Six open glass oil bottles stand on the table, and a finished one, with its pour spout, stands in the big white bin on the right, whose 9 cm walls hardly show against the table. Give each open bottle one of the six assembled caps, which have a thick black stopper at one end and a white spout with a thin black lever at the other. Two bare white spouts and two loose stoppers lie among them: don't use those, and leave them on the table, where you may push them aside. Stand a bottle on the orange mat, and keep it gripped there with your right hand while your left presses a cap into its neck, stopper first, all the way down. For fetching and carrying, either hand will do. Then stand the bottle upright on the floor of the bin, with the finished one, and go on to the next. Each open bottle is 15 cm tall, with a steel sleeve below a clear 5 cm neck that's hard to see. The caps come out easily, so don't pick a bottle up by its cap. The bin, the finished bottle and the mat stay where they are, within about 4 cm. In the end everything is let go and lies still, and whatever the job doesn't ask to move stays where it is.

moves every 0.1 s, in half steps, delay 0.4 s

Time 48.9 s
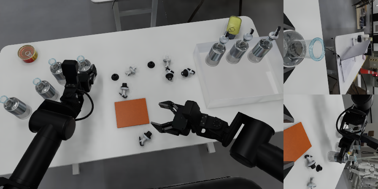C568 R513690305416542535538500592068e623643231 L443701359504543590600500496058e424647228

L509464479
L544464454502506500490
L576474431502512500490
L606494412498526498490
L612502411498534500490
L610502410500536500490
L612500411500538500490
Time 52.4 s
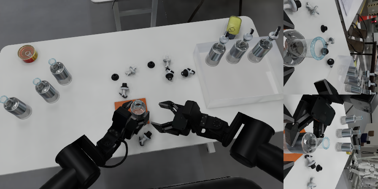C568 R513690305416542535538500592068e623643231 L500700314549541577584500446067e418650209

L439466474489492504500
L437466504481484507500
L435472524472478510500
L449468552472476512500
L457474568472476512500
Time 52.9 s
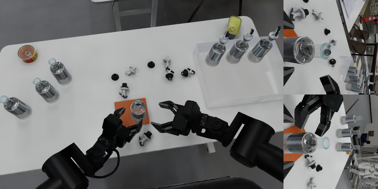C568 R513690305416542535538500592068e623643231 L492695306547544576585499448067e411645204

L477480579472474510500
L483490582472474510500e573534599
L499498581472474508500e589528604
L506506578470472509500
L521518568468476509500
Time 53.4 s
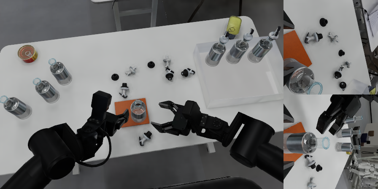C568 R513690305416542535538500592068e623643231 L477693314524572565595495471067e413643216

L528524563470476507500
L526532551479482505500
L526538541485488504500
L512534526491494503500
L507524519
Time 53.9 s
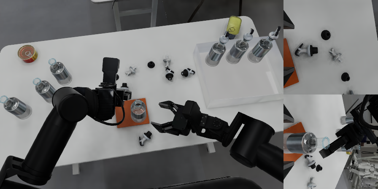C568 R513690305416542535538500592068e623643231 L479698330504589545600499495067e433647239

L496512512
L499502504e491492507
L499496504e491492505
L491498505
L493498503
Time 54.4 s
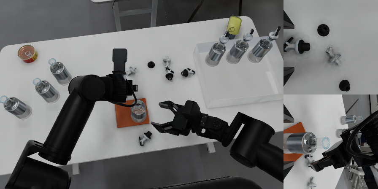C568 R513690305416542535538500592068e623643231 L483706336500592538600500500067e443644248

L493498503
L496498501
hold
hold
hold
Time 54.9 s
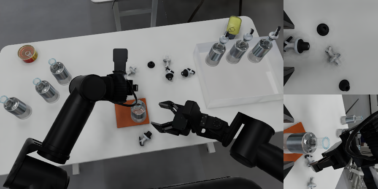C568 R513690305416542535538500592068e623643231 L483706336500592539600500500067e442643249

R493504505500500500508 L499504504500500500484
R487508508500500500508 L499512506500500500484
R469516513500498500506 L500526510500502500489
R457524517 L502536514
R446526522 L501538516500504500500
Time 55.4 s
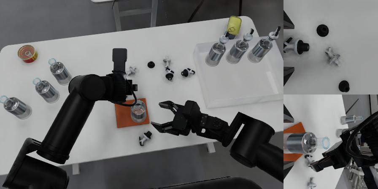C568 R513690305416542535538500592070e622644232 L482706337500592539600500500063e442643249

R442528523 L502536514e507482519
R444526519 L502528511
R448522518 L499520508
R462516512 L501510506
R470510509 L506502503
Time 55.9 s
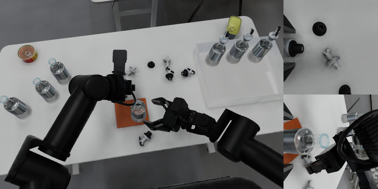C568 R503696310416542535538499593076e614649235 L483714340502592539600499498053e443641252

R485506504
R492500499
hold
hold
hold
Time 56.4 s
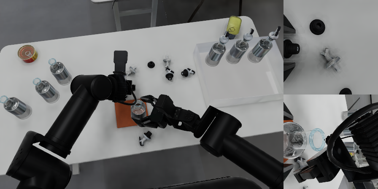C568 R495700313416542534538500593076e605653239 L482716341501592539600500498053e444639253

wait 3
R498498500500500500460 L500500500500500500460
R498500500500500500460 L500500500500500500460
R500500500500500500460 L500500500500500500460
R500500500500500500460 L500500500500500500467
R500500500500500500460 L500500500500500500467
R500500500500500500460 L500500500500500500467
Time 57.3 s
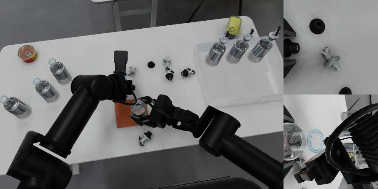C568 R495700313416542534537500593058e605653239 L482716341501592539600500497034e444639253

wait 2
L500480498
L500458498
L501438492494488485490
L503428484487476467490
L499442480483468457490
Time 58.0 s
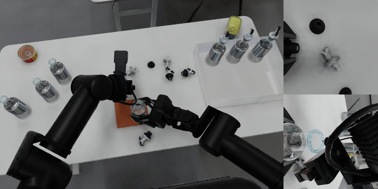C568 R495700313416542534537500593058e605653239 L483715341501592539600500497034e444640253

L500462478479464452490
L498476475477464452490e477520468
L500478476479464452490e476522464
L494478475479462454490
L501478472477464452490
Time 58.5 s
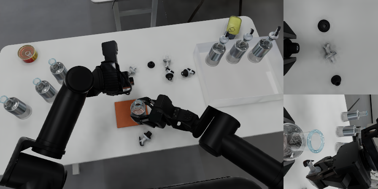C568 R495700313416542534537500593058e605653239 L485701338518593531596476515034e441641250

L501478472478464450490
L502478474480464450490
L504476474478464450490e489530442
L502474476478464450490e486526439
L498476475477466454490
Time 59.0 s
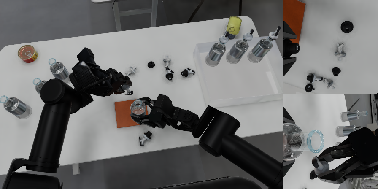C568 R495700313416542534537500593058e605653239 L486693332550583525567445551034e438647241

L500474476477464452490
L504472478479464452490
L504472478480464450490e507522432
L504470476478464450490e507520430
L503480470477468454490
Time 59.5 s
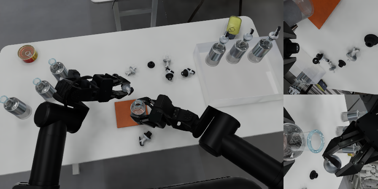C568 R495700313416542534537500593058e605653239 L487683327575557533512439578034e439656225

L511476471480466450490
L513480470478464450490
L516480466478464450490e556512418
L518482464480464450490e554504416
L528484450482472459490
